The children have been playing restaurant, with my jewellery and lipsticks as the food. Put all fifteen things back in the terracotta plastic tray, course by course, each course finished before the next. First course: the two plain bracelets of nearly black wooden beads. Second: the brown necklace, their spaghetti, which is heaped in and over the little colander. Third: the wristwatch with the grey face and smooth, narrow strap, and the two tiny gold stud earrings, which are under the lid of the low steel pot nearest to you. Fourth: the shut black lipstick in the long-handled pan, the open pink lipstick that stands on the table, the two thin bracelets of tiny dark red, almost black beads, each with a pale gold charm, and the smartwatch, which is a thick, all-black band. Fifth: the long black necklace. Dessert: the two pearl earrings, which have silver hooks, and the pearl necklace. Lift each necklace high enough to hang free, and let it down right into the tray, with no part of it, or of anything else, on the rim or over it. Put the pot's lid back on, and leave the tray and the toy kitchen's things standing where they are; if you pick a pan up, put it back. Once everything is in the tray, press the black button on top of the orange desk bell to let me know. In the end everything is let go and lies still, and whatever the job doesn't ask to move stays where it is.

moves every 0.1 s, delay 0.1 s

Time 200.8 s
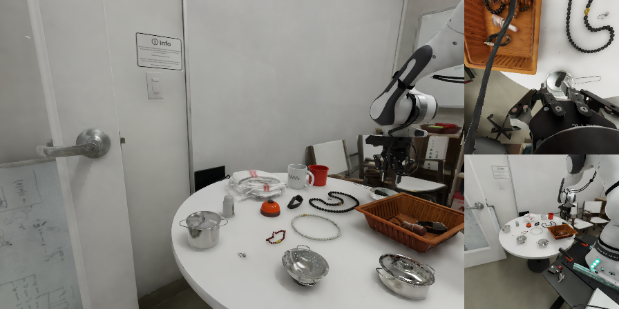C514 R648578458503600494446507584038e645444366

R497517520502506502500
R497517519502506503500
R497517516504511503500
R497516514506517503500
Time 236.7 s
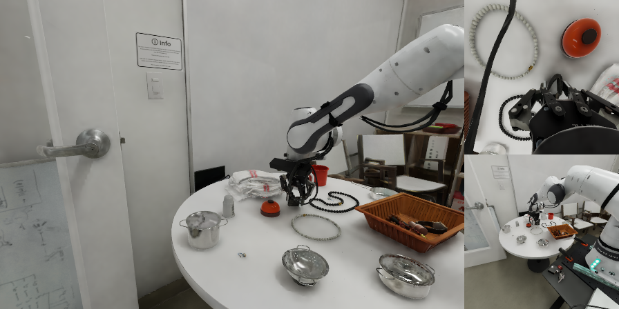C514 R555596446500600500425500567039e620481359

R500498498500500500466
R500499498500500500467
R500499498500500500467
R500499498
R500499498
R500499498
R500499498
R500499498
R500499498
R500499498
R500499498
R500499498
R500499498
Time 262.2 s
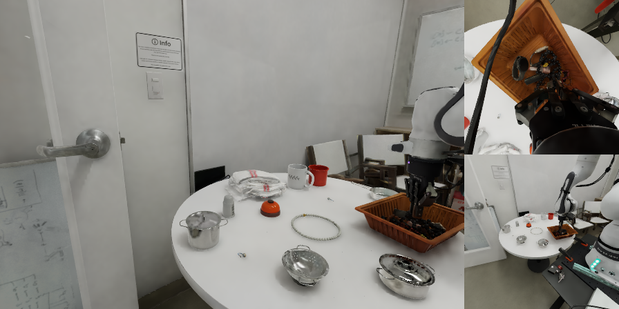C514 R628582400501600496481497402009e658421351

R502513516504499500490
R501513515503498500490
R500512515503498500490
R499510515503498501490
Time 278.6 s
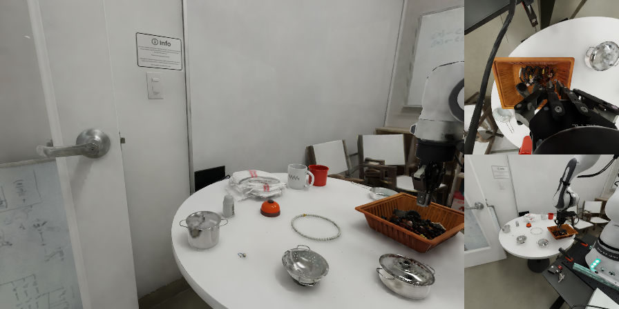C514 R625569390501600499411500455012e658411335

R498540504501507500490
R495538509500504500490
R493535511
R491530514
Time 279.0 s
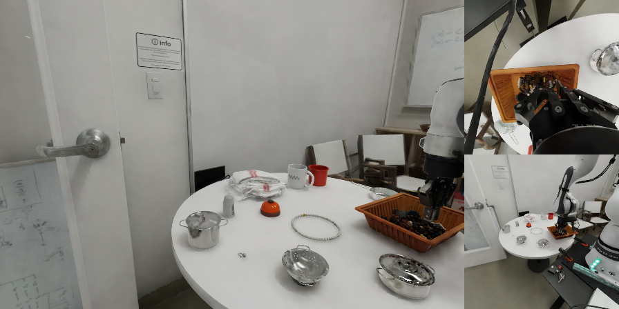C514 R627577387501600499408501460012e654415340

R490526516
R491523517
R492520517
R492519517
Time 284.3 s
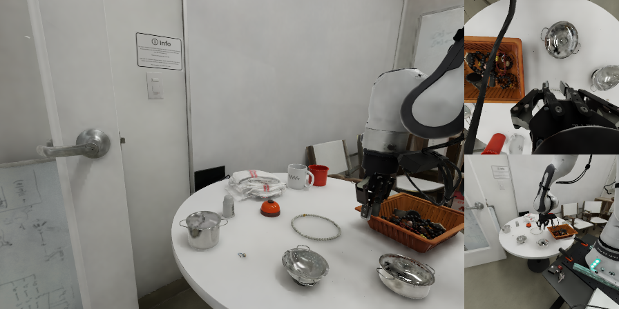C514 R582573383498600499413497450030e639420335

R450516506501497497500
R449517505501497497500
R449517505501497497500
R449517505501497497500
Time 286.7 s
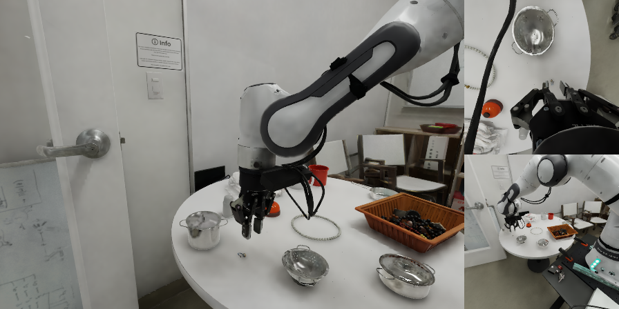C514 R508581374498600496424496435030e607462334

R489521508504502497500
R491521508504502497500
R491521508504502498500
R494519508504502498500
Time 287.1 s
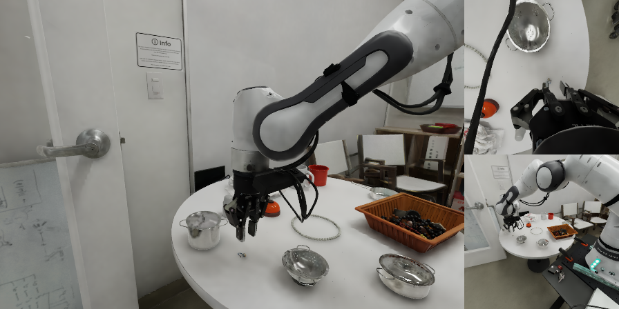C514 R505583374498600496424496435030e606466334

R497518508504501497500
R499516508504501497500
R500514507504502497500
R501514507503502497500
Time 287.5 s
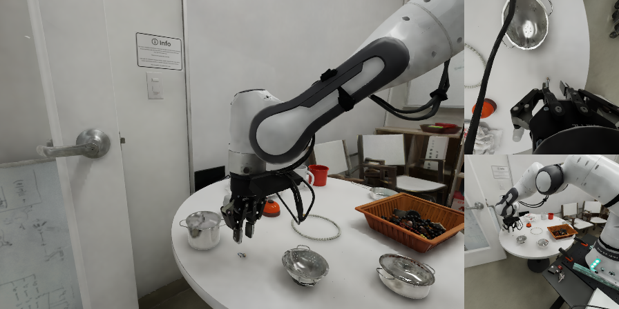C514 R503584374498600496424496435030e606470334

R502514507503502497500
R501512506503501498500
R499508505
R498503503
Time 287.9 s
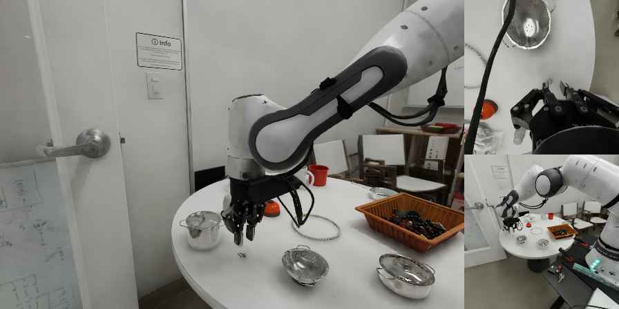C514 R504587376501600498423499436030e605473335

R498499502
R499497501
R500497500
R501498500
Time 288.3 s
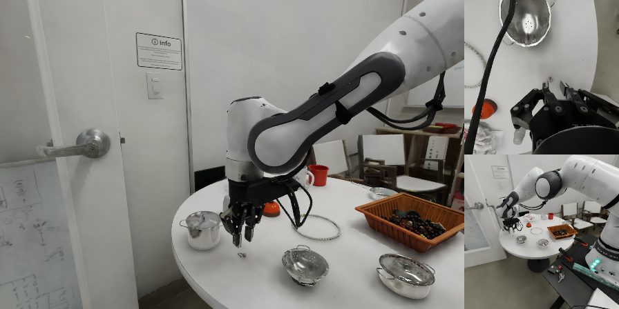C514 R503588376500600499423500436030e605475335

R502499499
R502500499
R502500499
R502500500
R502500500
R502500500
R502500500
R502500500
R502500500
R502500499
R502499499
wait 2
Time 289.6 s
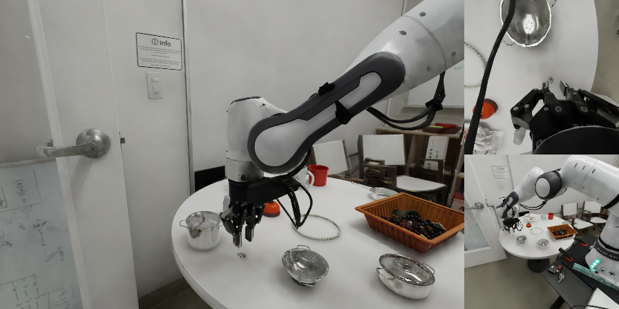C514 R504588376501600500423500436030e605474335

R500498500
R500498500
hold
R501507500500498500500
R501513500500495500500
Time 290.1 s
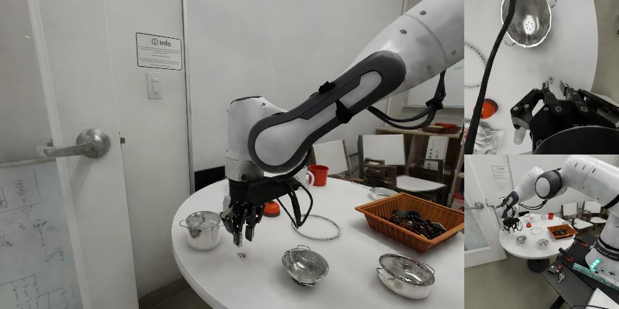C514 R504588376501600500423500436030e605474334

R501518500500494501500
R499517501500494501500
R497518502500496502500
R495518503501497502500
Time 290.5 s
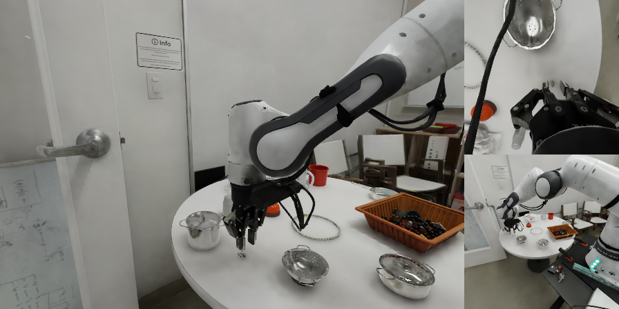C514 R506590375502600499425501433030e605474334

R494518503501497502500
R493518504501497502500
R492517504501497503500
R490517504501497503500
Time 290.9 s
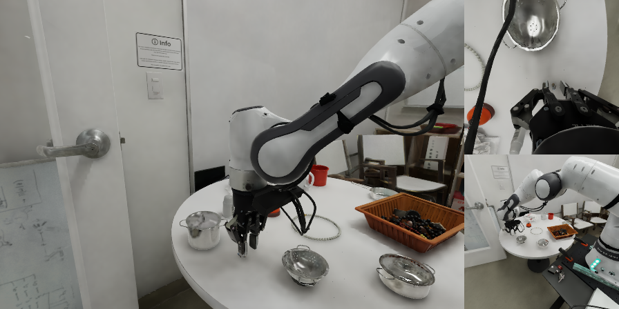C514 R507593375503600499426501432030e605476335

R490514505501497503500
R489512505501498503500
R489509505501498503500
R488508505501498503500
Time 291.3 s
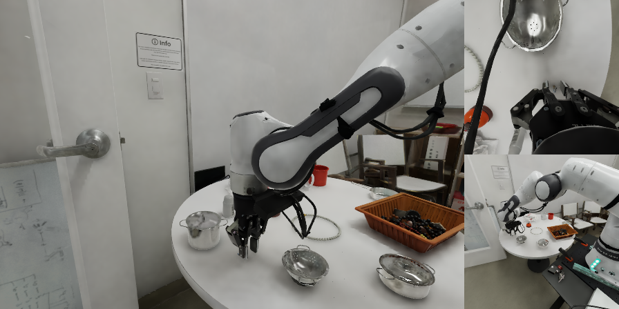C514 R507595375503600499427501432030e605477335

R488508505501498503500
R489508505501498503500
R489507505501499503500
R489503505500499503469
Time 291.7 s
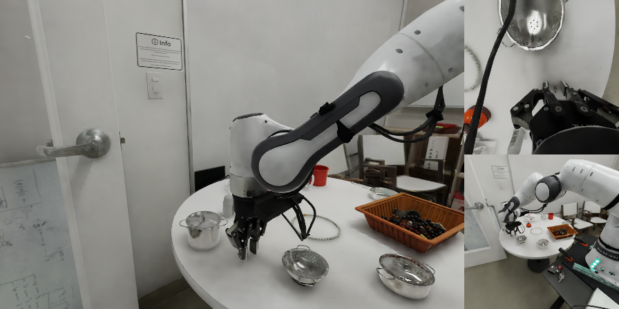C514 R507597375503600499427502431030e605479335

R490497504500500503469
R493496503500500502472
R496496501499500501481
R499496500499500501487
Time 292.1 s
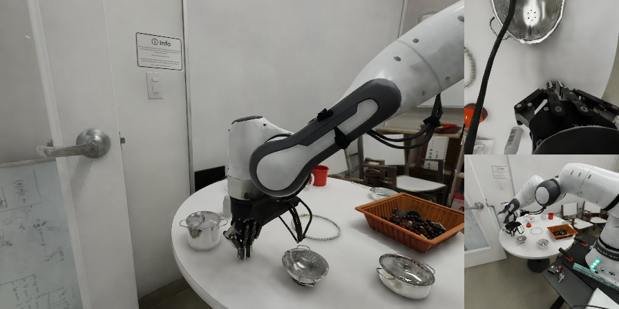C514 R504598376501600500428501431012e604482335

R501497500499500500487
R502498499499500500487
R502498499
R502498498
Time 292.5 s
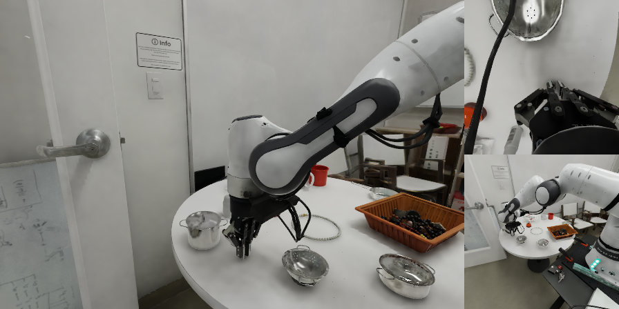C514 R504598377500600499428499431012e605482335

R502499498
R502499498
R502499499
R502499499
R502499499
R502499499
R502499499
R502499499
R502499499
R502499499
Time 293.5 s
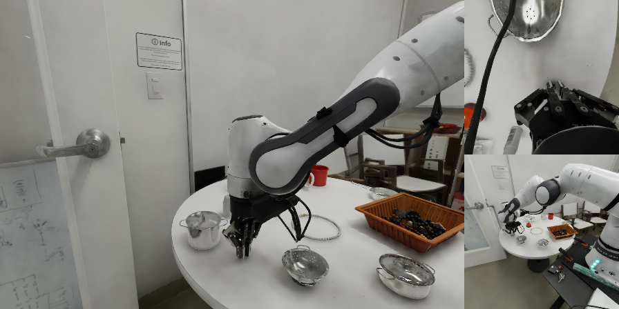C514 R504598376500600499428499431012e605482335

hold
hold
hold
hold
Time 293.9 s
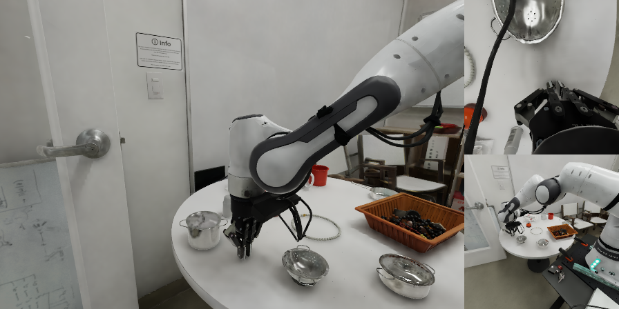C514 R504597376500600499428499431012e605481335

hold
hold
R504489501
R509479502
R521470503
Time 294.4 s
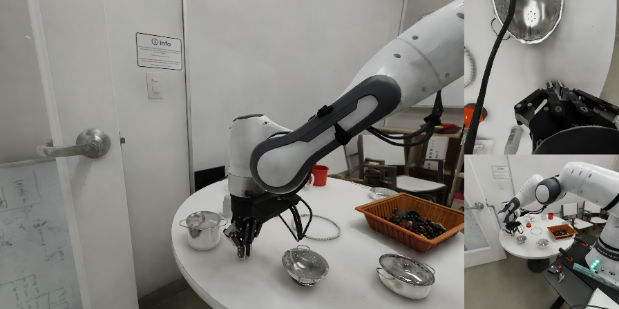C514 R504597376500600499428499431012e605479335

R531465504
R542465505
R549467505
R553470504
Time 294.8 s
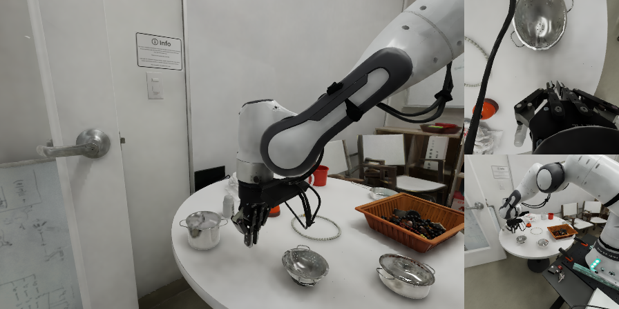C514 R510588377499600500428499430012e607466336

R554472503
R554474503
R554475503
R553476504
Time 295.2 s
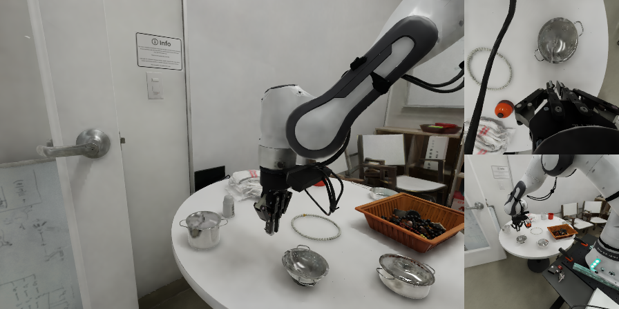C514 R522582379500600499428499430012e612452337

R552477505
R551477506
R550478506
R550478507
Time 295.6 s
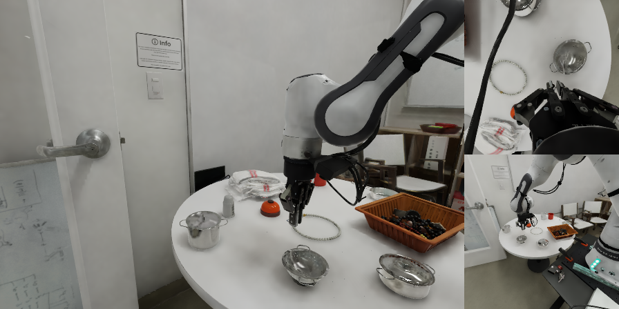C514 R538575380501600499429500430012e620439336

R549479507
R548479508
R548480508
R547481509
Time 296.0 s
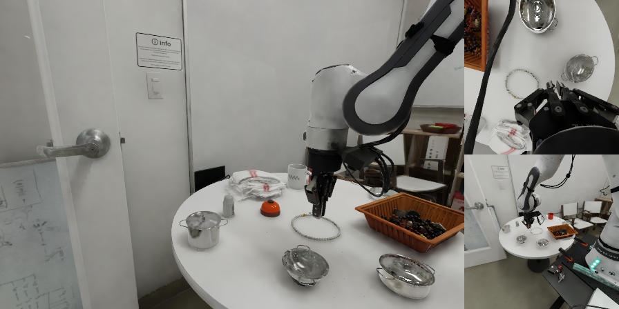C514 R553571381501600499429500430012e628429336

R547481509
R546482510500502501490
R545482510500502501492
R544482511501502502492
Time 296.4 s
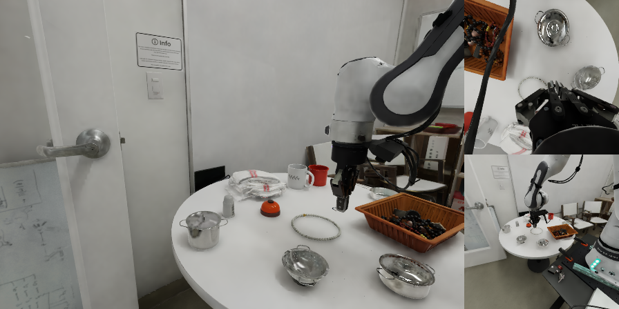C514 R566567382502600499429500430007e635423335

R544483511501502502492
R544484511
R544484511
R544485512
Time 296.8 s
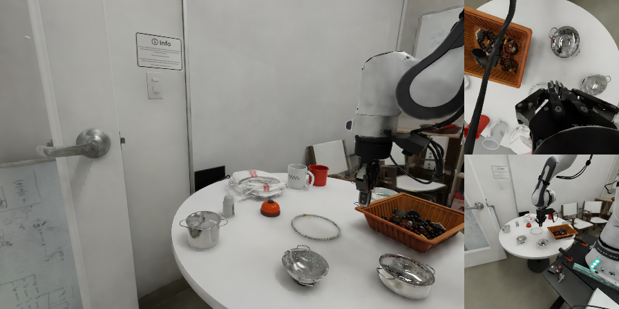C514 R582564384502600499429501430007e644416333

R544486513
R543487514500502502492
R543488514500502503492
R543489514501502503492
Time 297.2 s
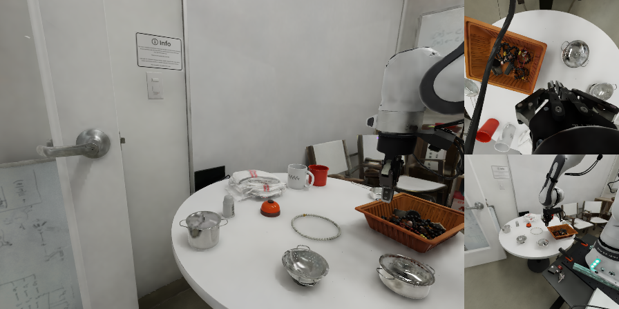C514 R595562385503600499429501430007e650412331

R543491514501502503492
R542493514501502503492
R542495515501502503492
R541499515501503503492
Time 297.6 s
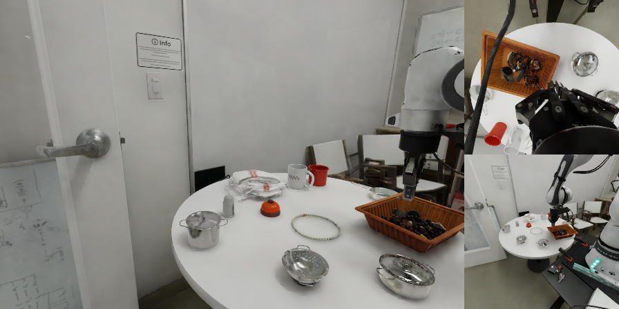C514 R611561387503600499430501429007e657409329

R541502516501503503492
R538510516501503502492
R535518517501503502492
R523529517501503502492
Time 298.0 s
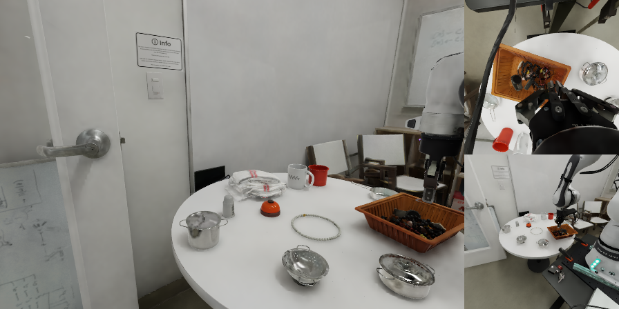C514 R625564388502600499429501429007e661408330

R513539517501503502492
R504545517
R498546517
R494541518
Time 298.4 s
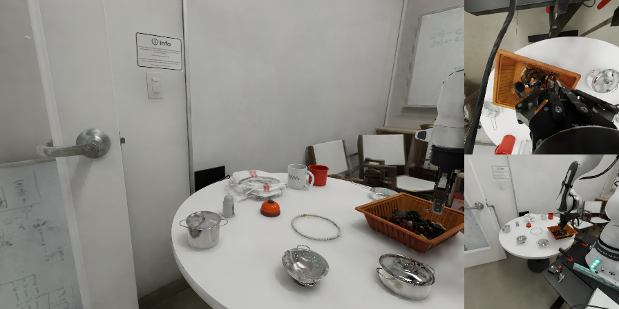C514 R631573387501600499429500429007e658412336

R492535520
R491530522
R491525523500503502492
R492522523500503502492
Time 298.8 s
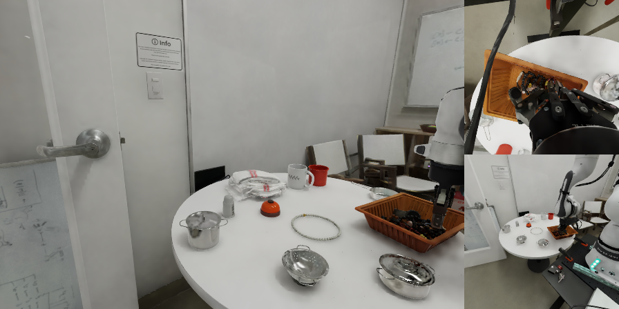C514 R632581386502600499429500429007e654417343

R492519523501503502492
R493517522501503501492
R492517521501503501492
R492515520501503501492
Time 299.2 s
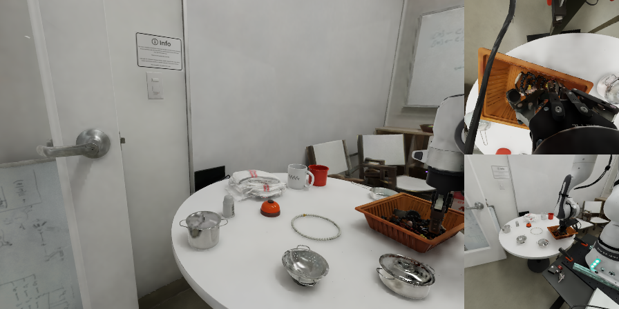C514 R632585387501600499430500429007e652420347

R492514520501503502492
R492513520501503502492
R493511520501503502492
R493509520501503501492
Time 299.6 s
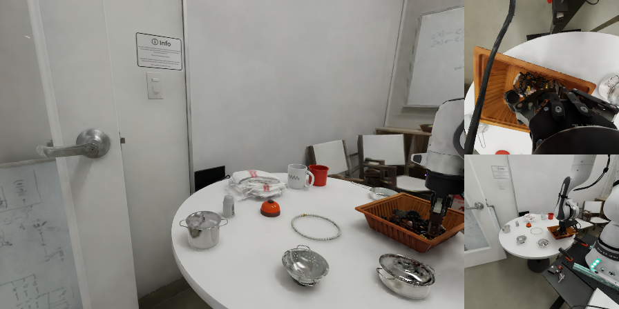C514 R631587387501600499430500429007e651422349

R493508520501503501492
R493507520501503501492
R493507519501503501492
R494506517
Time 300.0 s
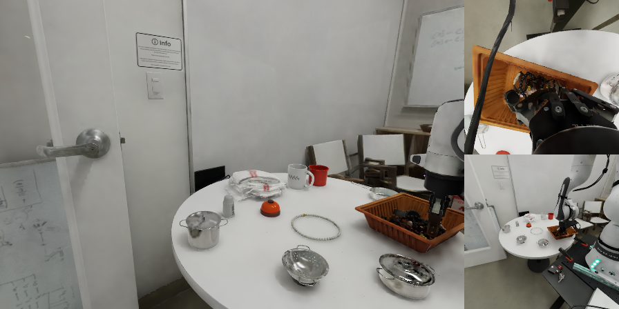C514 R631588388501600499429500430007e651423350

R495505513500501501518
R497503508500501501518
R499501504500500500518
R500499500500500500509
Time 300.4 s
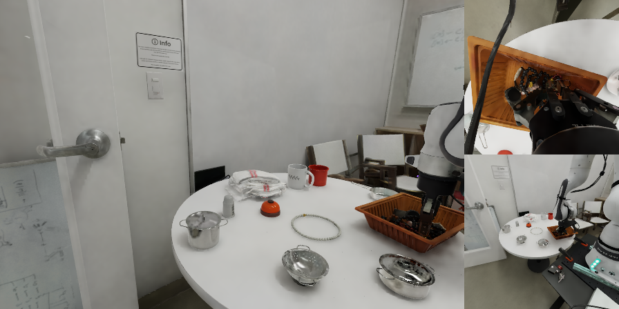C514 R630590392500600500428500431020e650425352

R500497498
R500497498
R500497498
R500497498
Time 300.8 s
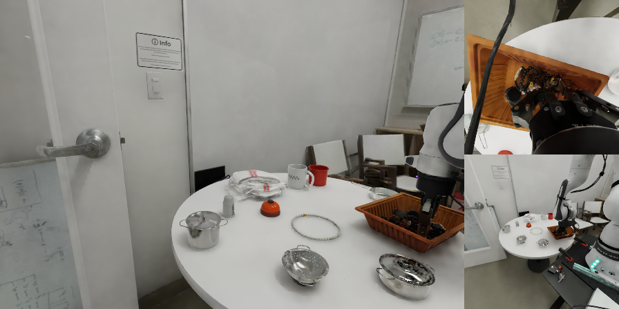C514 R629590392500600500428500431025e650425352

R500497498
R500497498
R500497498
R500497498
R500497498
R501498497
R501498497
R501499497
hold
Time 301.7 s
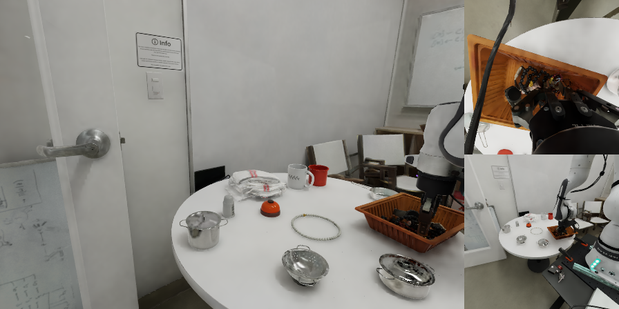C514 R629590392500600500428500431025e650425352

hold
hold
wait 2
R501488501
R501476501
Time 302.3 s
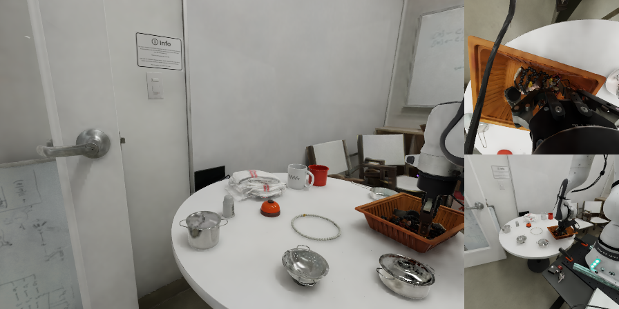C514 R629589392500600499428500430025e650424351

R491466507500502500500
R482459511500504500500
R471464516501506500500
R463473520501508500500
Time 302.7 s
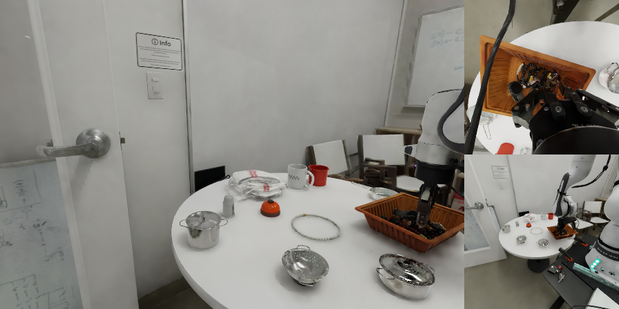C514 R627581393500600499427499431025e652419346

R459484524501509500500
R458493528500510499500
R459500531500510499500
R459504533500510499500
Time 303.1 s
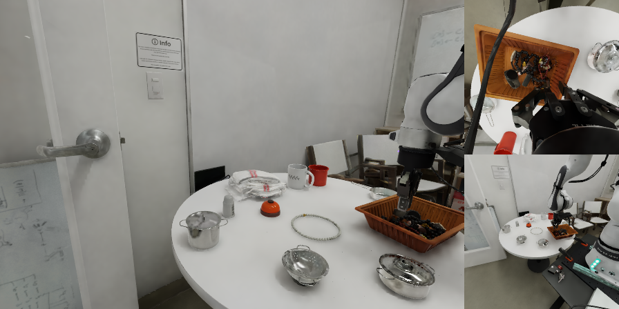C514 R614573397499600499422499437025e650417340

R458510534500510498500
R457513534500510498500
R456516534500510498500
R456518535500510498500
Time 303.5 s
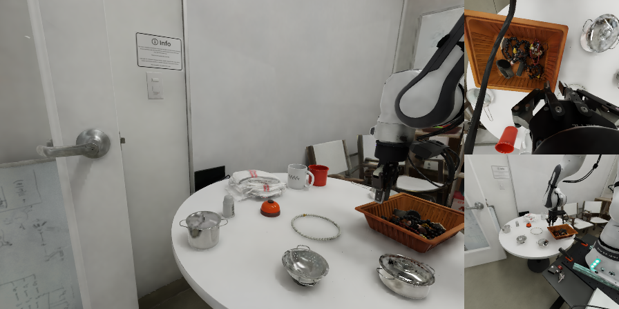C514 R602571404498600499417498444025e646420341

R456520535500510498500
R456521535501510498500
R457524534501510498500
R461526531501510498500
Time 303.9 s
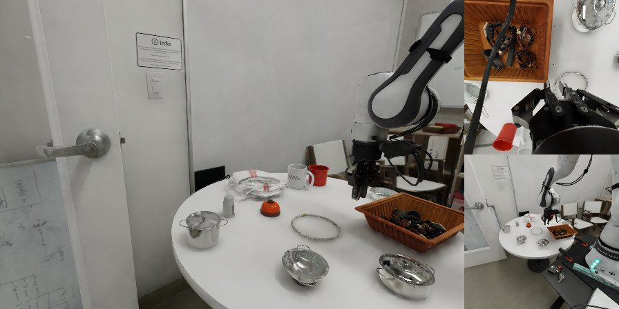C514 R590572411499600499413498451025e639426344

R468525527500508498500
R478529522500506499500
R486531518500505499500
R491531514500504499500
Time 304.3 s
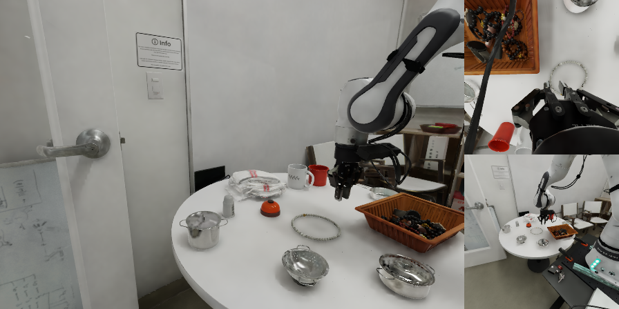C514 R581576415499600499410499456025e634432347

R493530512500504499500
R493526511501503499500
R493524510501503500500
R493522510501503500500
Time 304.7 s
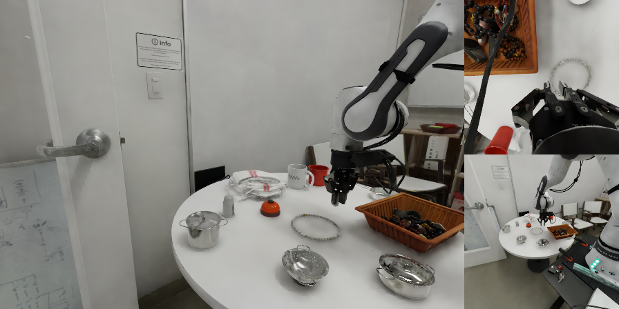C514 R580581417500600498410499457025e631436349

R494522509501503500500
R494522509
R495521508
R495518508
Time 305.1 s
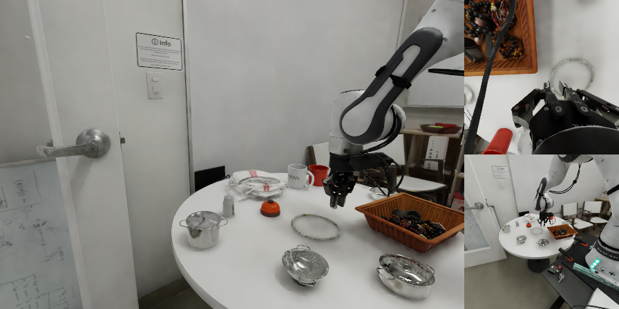C514 R579583417501600498409500458025e630438350

R495516508
R495514508
R495513507
R495513507
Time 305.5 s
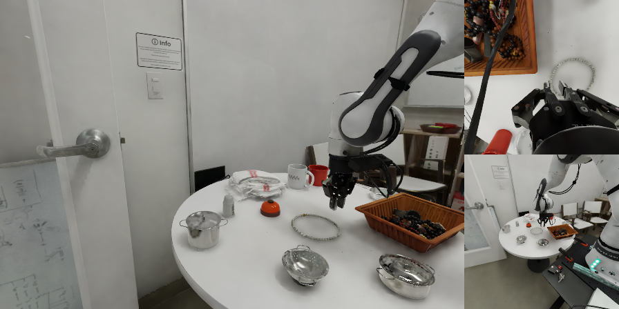C514 R579584417501600498409500458025e630439351

R496513506
R497510505
R498506503
R499501502
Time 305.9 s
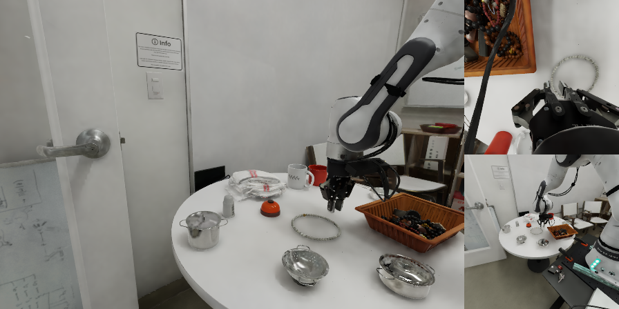C514 R579588419501600499409500460025e628442352

R499498501
R500496500
R501497499
R501498498
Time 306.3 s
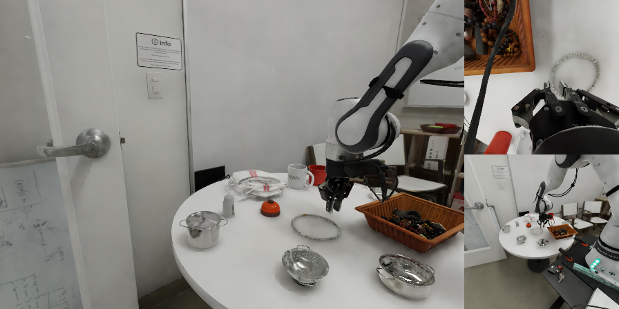C514 R578588419500600500408500460025e628443352

R502498498
R502498498
R502498498
R502498498
R502498498
R502498498
R502498498
R502498498
R502498498
R502499498
R501499498
hold
